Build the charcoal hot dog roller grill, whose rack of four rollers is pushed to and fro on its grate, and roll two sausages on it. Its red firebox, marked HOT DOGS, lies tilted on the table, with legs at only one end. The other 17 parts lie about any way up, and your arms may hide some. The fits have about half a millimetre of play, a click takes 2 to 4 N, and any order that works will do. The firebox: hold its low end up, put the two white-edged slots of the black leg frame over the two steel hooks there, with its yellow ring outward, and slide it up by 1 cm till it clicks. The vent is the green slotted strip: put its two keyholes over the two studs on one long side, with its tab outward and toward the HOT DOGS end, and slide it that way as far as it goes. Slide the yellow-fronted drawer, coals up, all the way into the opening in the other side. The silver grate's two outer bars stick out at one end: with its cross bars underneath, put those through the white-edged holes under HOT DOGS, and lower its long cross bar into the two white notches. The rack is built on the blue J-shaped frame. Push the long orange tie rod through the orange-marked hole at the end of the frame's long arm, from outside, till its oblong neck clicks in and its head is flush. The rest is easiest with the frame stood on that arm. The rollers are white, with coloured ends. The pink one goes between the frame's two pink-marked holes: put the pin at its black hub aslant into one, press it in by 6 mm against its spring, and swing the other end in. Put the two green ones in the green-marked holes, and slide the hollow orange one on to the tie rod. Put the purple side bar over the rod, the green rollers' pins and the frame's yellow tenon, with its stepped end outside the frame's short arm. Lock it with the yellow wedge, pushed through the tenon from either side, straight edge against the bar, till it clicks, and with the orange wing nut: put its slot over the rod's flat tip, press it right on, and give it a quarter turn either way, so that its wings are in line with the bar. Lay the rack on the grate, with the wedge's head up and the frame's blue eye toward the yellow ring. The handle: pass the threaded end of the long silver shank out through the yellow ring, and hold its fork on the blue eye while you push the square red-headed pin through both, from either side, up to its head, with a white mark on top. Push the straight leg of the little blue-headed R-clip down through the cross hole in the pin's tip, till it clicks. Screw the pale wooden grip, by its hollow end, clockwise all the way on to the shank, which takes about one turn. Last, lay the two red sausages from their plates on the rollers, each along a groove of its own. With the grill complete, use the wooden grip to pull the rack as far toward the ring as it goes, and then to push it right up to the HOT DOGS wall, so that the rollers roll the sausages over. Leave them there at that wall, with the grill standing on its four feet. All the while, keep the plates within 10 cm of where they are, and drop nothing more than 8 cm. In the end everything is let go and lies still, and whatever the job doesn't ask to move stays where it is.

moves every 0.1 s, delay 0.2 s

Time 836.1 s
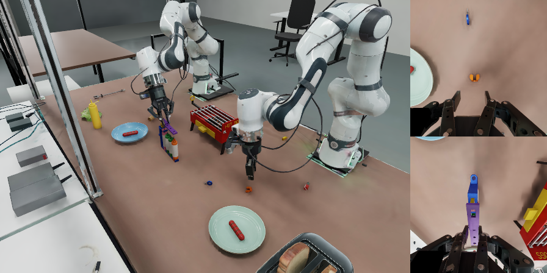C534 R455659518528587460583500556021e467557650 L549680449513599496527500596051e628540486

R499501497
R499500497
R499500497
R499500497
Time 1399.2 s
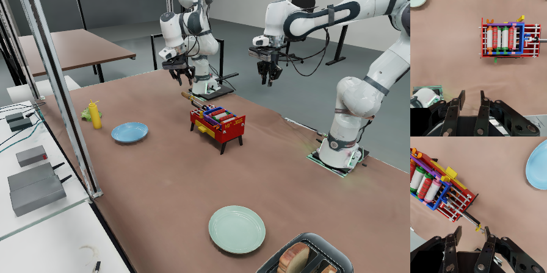C534 R474635581519597517404515524050e488535682 L575620543500600500441500581032e688538503

R490493538491480480500
R494492536489480480500
R497491533487481481500
R499491532486481481500
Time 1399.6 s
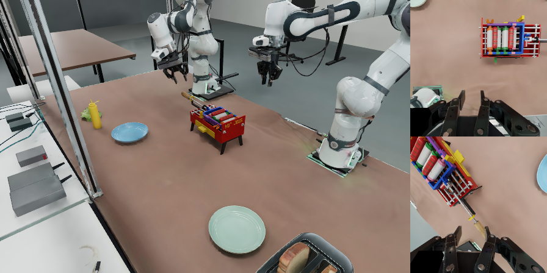C534 R467635592531594517405531503050e488533688 L575620543500600500441500581032e688538503

R501490530484482482500
R503490528483483482500
R505489524483484483500
R506488522483485484500
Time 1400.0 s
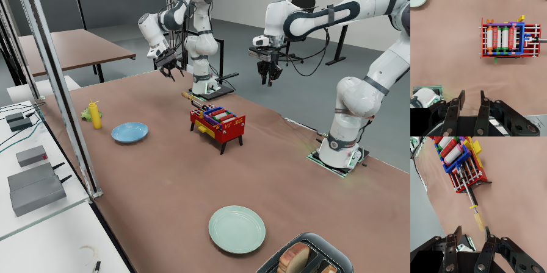C534 R463634603543589513413545480050e489532693 L575620543500600500441500581032e688538503

R507490516483488486500
R508492512484490487500
R508503506487492490500
R508513502489494491500
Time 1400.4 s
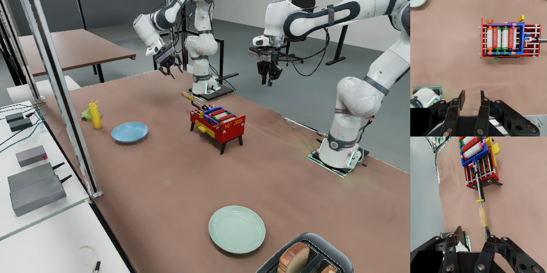C534 R462634611552585507423551461050e491532698 L575620543500600500441500581032e688538503

R508526497492496493500
R507533492494498495500
R505533490495500495500
R504531488496500495500
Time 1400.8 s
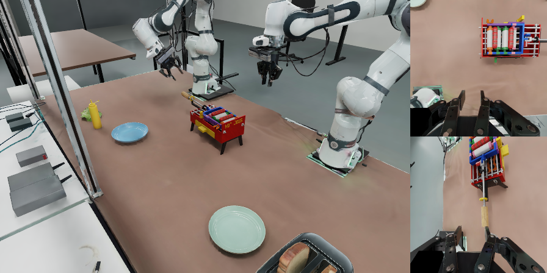C534 R463638615556583504429551452050e491532699 L575620543500600500441500581032e688538503

R504527487497500495500
R503522486497500496500
R503518485497500496500
R504514485497500496500
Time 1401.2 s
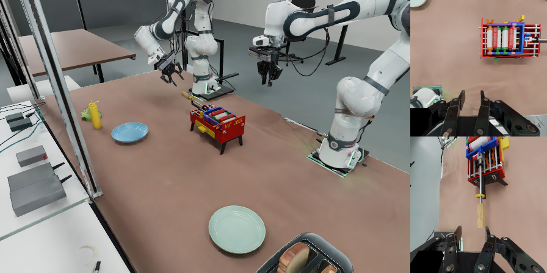C534 R463648616556582504429551451050e489532697 L575620543500600500441500581032e688538503

R505512485497500496500
R505511486497500496500
R505511486497500496500
R505511486498500497500
